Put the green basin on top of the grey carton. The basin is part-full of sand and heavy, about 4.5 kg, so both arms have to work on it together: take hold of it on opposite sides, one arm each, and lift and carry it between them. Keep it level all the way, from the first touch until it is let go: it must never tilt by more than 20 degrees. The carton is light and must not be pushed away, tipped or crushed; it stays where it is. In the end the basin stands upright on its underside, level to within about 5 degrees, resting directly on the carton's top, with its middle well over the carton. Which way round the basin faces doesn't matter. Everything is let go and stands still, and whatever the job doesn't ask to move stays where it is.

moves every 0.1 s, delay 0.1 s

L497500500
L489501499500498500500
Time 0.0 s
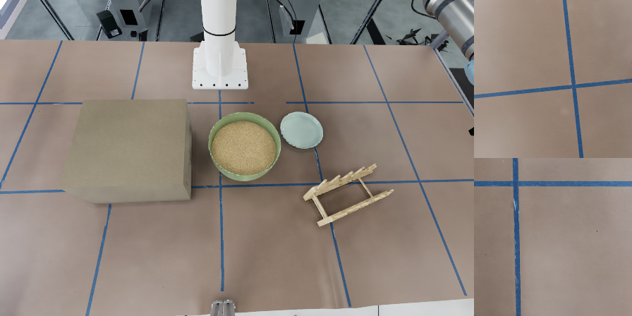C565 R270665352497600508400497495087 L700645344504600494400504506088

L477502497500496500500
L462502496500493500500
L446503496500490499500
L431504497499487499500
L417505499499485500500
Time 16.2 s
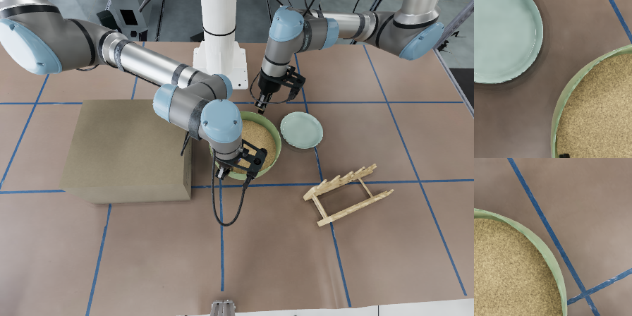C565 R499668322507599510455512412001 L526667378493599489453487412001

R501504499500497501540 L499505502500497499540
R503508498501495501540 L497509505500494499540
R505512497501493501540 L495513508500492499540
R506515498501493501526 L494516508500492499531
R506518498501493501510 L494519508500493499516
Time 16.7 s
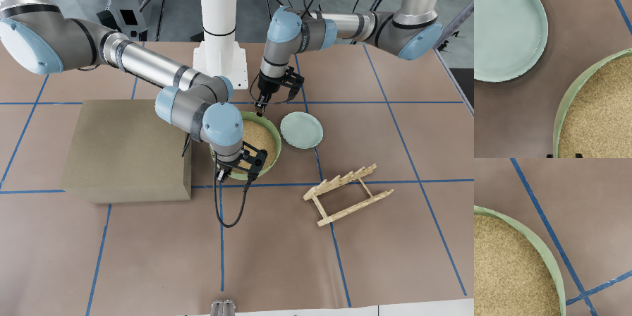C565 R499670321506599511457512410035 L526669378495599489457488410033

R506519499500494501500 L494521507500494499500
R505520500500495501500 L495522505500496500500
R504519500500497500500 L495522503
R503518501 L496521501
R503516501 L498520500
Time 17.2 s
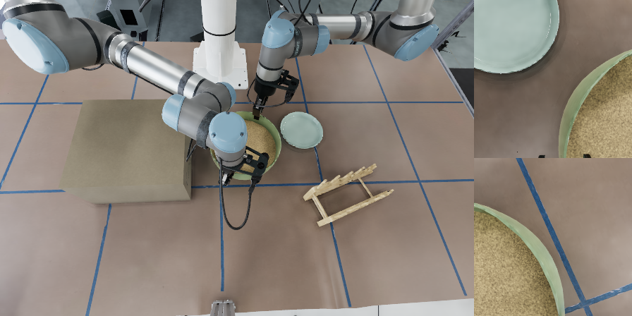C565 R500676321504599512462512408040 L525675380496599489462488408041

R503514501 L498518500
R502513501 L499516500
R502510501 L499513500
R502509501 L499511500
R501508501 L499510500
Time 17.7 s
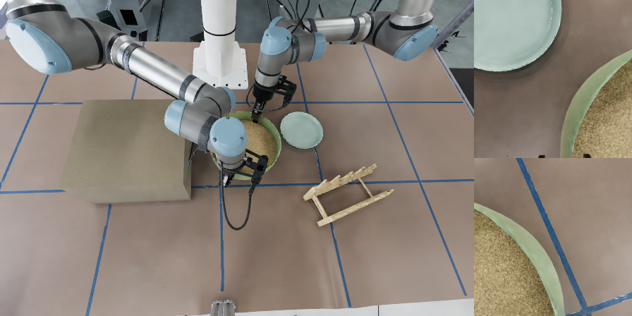C565 R501680322504599512463513408040 L524680380496599489463488408041

R501505501500500500460 L499507500500500500460
R501503500500500500460 L499505500500500500460
R501502500500500500460 L500503500500500500460
hold
R500501500500500500474 L500501501501500499469
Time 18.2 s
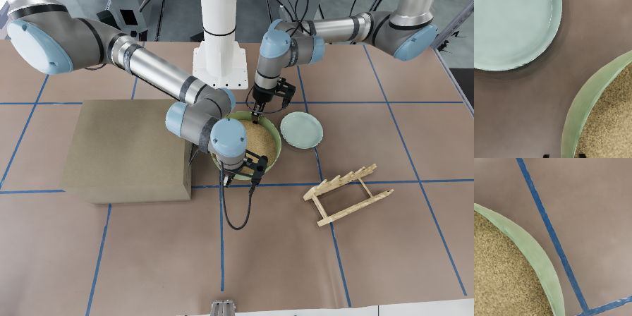C565 R501682322504599511463512408011 L524682380495599488463488408017

R501500500500500500490 L500500501501500499484
R501500501500500500491 L500500501501500499490
R501500501500500500491 L500499501501500500490
R501500501500500500491 L500499501501500500490
hold
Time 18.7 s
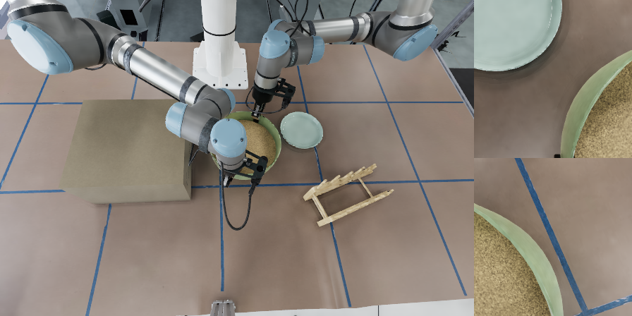C565 R501682322504599511463512408009 L524682380496599489463488408011

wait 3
R502498500 L499498500
R503496499 L498497500
R504494499 L497496499499500501490
R505493498500500499491 L496495498
R505491498 L497493498
R505489498 L497491498
R505486498 L497488498
R505484498 L497486498
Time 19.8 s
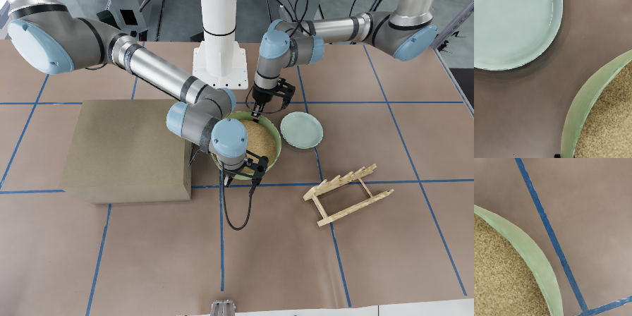C565 R501682322504599512463512408009 L524682380496599489463488408011

R505482498 L497484498
R504481498 L497483497
R504483497 L497485497
R504485497 L497488497
R504488497 L497490497
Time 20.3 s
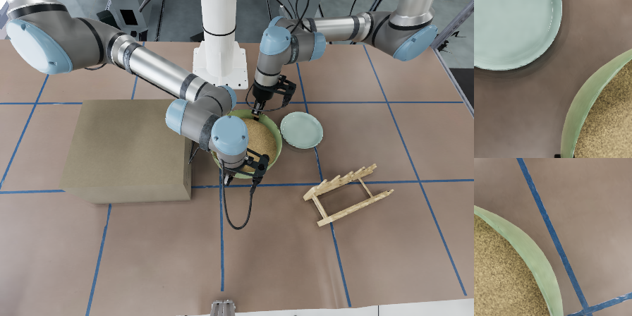C565 R501679322504599512463512408009 L524679380496599489463488408010

R504490497 L497492497
R504491497 L497493497
R504492497 L497493497
R504492497 L497494497
R503494498 L498495498
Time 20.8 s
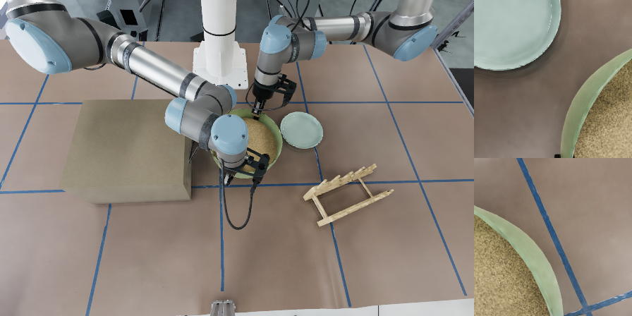C565 R501678321504599512463512408010 L524678380496599489463488408010

R503496499 L498497499
R502498501 L498498499
hold
R501501502
R501502502
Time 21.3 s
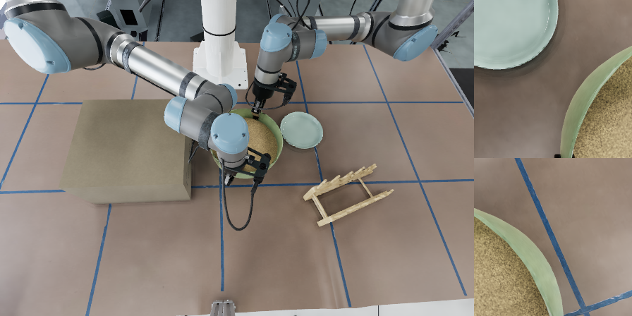C565 R502676321505599511463512408010 L523677379495599488463487408010

R500502502
R500502502
R500502502
R500502502
R500502502
R500502503
R500502503 L501500500
R500501503 L501500501
R500499504 L501497501
R500497505 L501495502
R500493505 L501491502
R499491505 L501488503
R498487505 L500484502
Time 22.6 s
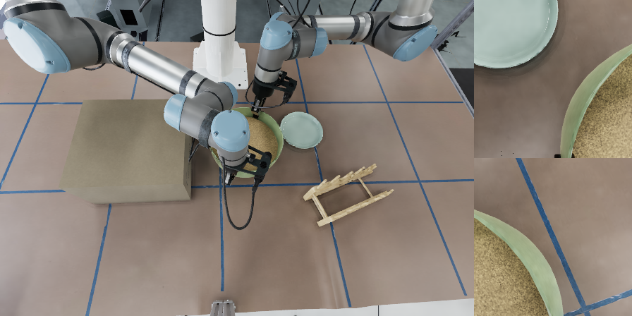C565 R502674321505599511463512408010 L523675380495599488463487408010

R497484504 L500481501
R497482503 L499479500
R497484503 L499481500
R496484503 L499480500
R496483502 L498479500
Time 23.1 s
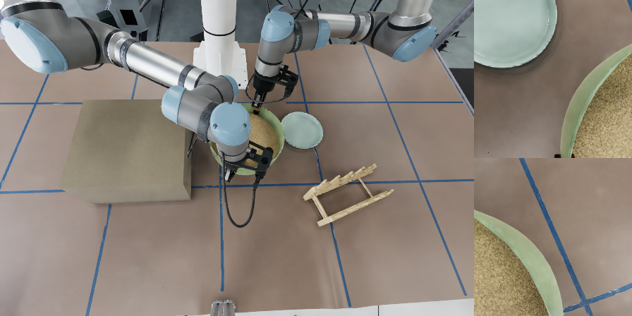C565 R502668321505599511463512408010 L523669380495599488463487408010

R495482502 L498478499
R495484502 L498480499
R495483502 L497480499
R495483502 L497479499
R494482502 L497478499
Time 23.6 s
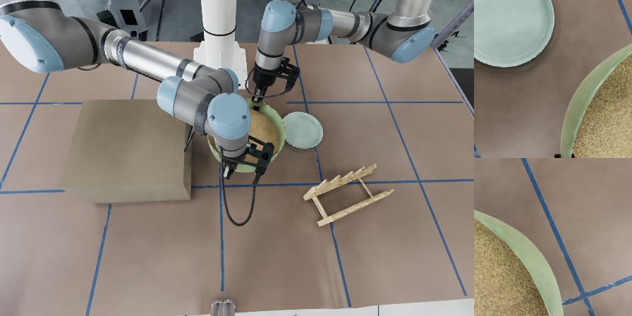C565 R501662321505599511463512408010 L522663380495599488463487408010

R494484502 L497480499
R494483502 L497480499
R494483501 L497479499
R494482501 L496478499
R495483501 L497480499
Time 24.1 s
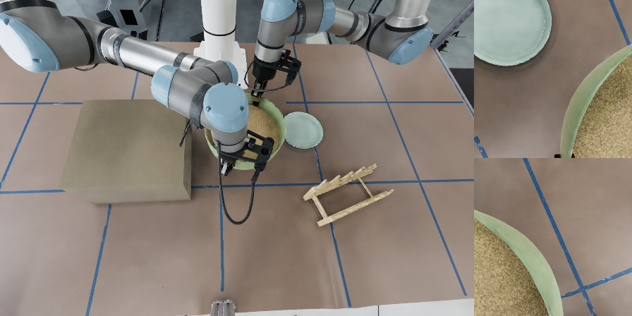C565 R500656321505599511463512408010 L521656380495599488463487408010

R495482501 L497480499
R495481501 L497480499
R495480501 L496479499
R496482501 L497481499
R496482501 L496480499
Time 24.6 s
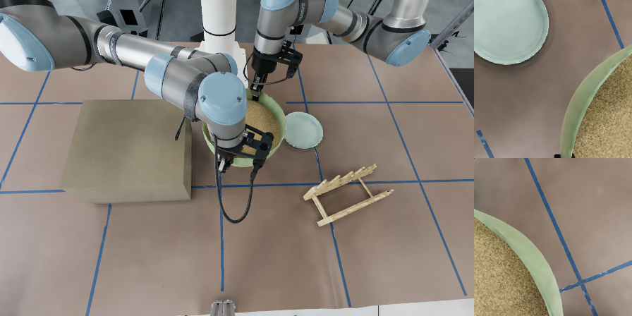C565 R498649321505599511463512408010 L519649380495599488463487408011

R495481501 L496480500
R495480501 L495479500
R495482501 L495481500
R493482501 L494480499
R492482500 L493480499
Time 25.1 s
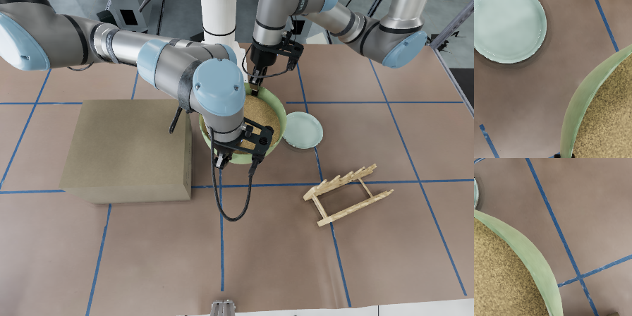C565 R497643321505599511463512408010 L518643380495599488463487408011

R491481500 L492480499
R491483500 L492482499
R490484500 L491482499
R489484500 L489483498
R487484500 L488482498
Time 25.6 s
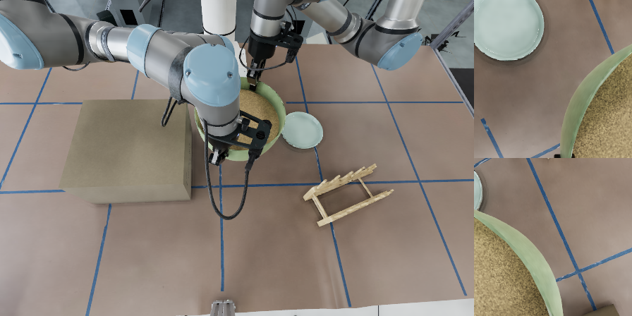C565 R495637321505599511463512408010 L515637380495599488463487408011

R487486500 L488484498
R485487500 L487485498
R483489500 L486487498
R481489499 L484487498
R483491499 L485489498
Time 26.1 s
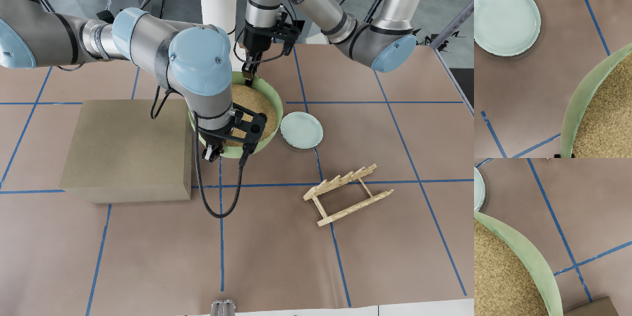C565 R491631320506599511463512408010 L512632379494599488463487408011

R481492499 L484490497
R480492499 L483490497
R478492499 L481491497
R480494499 L482492497
R479495499 L481493497
